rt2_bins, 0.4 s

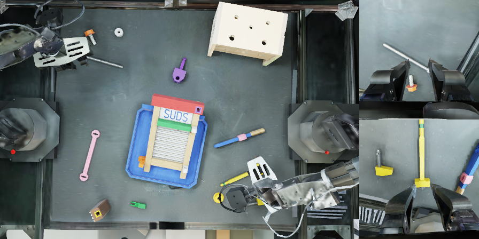R -136 -257 68, 2 -3 -100, 91 40 0, 28. L 197 285 97, 2 -11 -99, -25 96 -11, 31. Camera -4 -1 859, 5 -2 -100, 1 -100 2

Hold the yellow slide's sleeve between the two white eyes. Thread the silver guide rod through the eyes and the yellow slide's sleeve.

0 128 128 128 128 128 128 143 139 140 124 126 140 185 126
